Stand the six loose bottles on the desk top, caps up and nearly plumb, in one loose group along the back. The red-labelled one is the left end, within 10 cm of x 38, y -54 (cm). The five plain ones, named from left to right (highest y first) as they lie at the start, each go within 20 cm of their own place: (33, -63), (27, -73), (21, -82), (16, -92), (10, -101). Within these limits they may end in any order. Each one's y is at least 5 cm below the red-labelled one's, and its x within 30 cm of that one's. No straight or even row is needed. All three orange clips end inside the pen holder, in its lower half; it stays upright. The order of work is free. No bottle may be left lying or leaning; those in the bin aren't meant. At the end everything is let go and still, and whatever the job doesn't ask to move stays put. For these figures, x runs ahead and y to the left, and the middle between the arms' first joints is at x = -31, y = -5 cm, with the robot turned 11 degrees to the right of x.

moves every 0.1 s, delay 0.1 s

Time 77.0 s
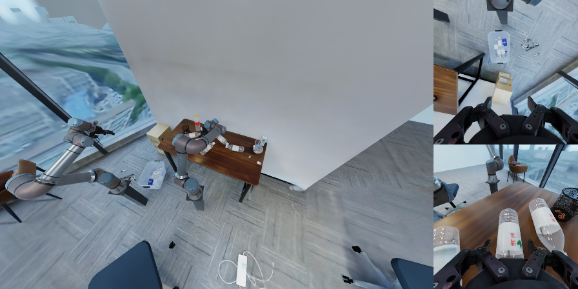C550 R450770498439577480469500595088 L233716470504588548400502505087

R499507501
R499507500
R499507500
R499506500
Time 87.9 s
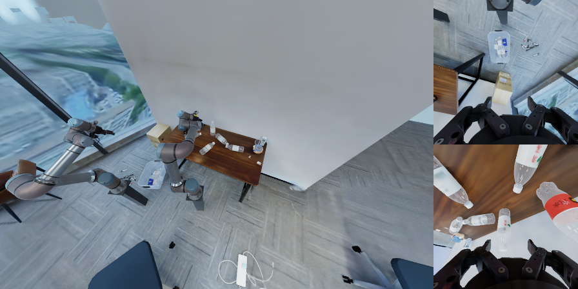C550 R460722527568565534455501589088 L233716470504588548400502505087

R473466495
R485479497
R493488498
R497493499
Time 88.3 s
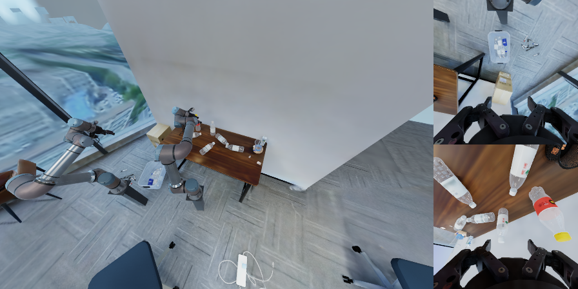C550 R455716526568565534455501589088 L233716470504588548400502505087

R498495499
R499497499
R500498499
hold
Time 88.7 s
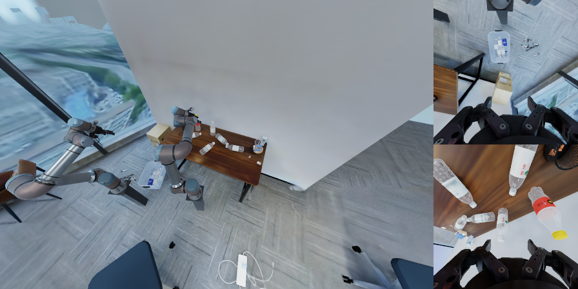C550 R455715526568565534455500589088 L233716470504588548400502505087

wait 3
R500504501
R499513503498499504500
R497526505495498508500
R493543507491498514500
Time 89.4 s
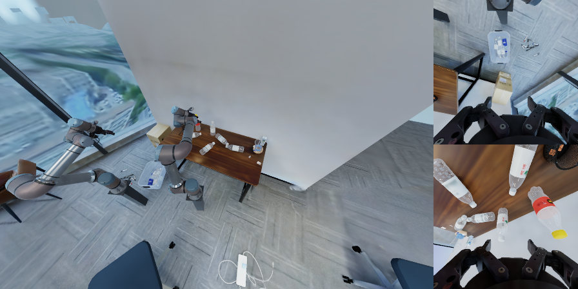C550 R455717526566567534454500589088 L233716470504588548400502505087

R489559507487498521500
R484570506484498527500
R479578503482499532500
R473582499480501537500
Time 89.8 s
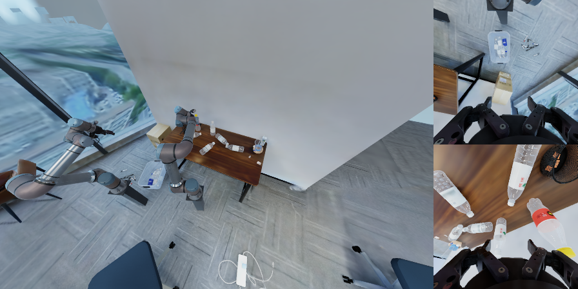C550 R452730527553580527453502588088 L233716470504588548400502505087

R467581494479503541500
R462576490479505544500
R458567487480507545500
R456555486481510546500
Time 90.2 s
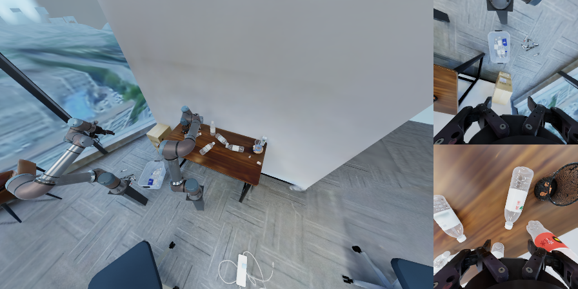C550 R445749526524597511454501589088 L233716470504588548400502505087

R455543487482512545500
R457531489483513543500
R461520492485513539500
R466512496487512534500
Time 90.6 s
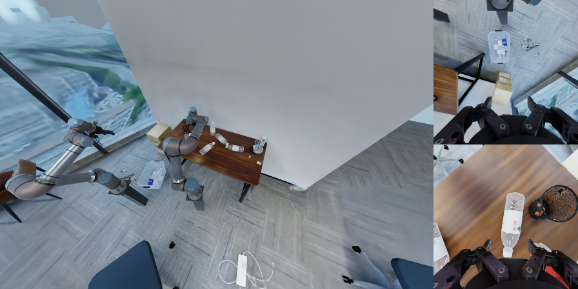C550 R434760522487599495463499593088 L233716470504588548400502505087

R473505498490511528500
R481502500493509520500
R488501501495506513500
R493501501497504507500
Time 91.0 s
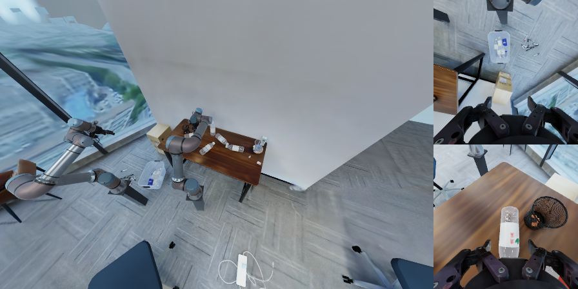C550 R428761522466593490471500596088 L233716470504588548400502505087

R496501501498502504500
R498501501
hold
hold
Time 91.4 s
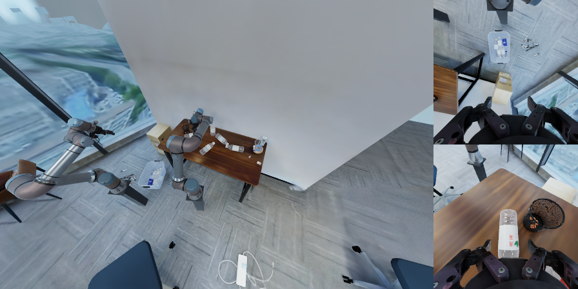C550 R427761522463592489472500596088 L233716470504588548400502505087

hold
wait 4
R500506499
R500511499
R500515499
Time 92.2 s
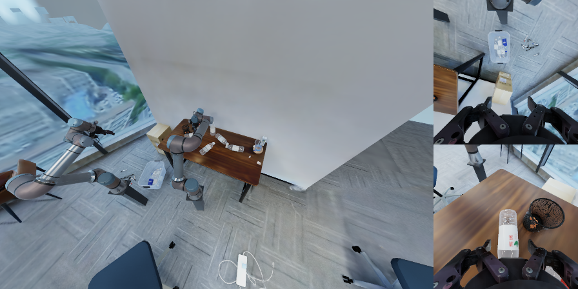C550 R427761522462592489472500596088 L233716470504588548400502505087

R500518499
R500518499
R500518500
R500514500
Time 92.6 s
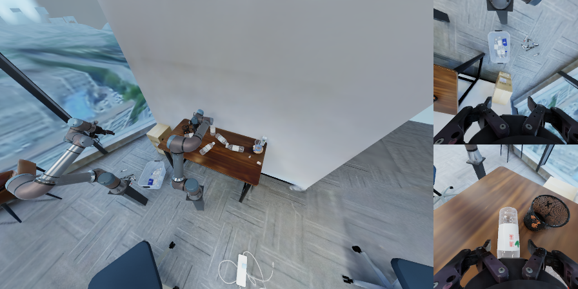C550 R427765522462592489472500596088 L233716470504588548400502505087

R500513500
R500512499
R499512499
R499511499
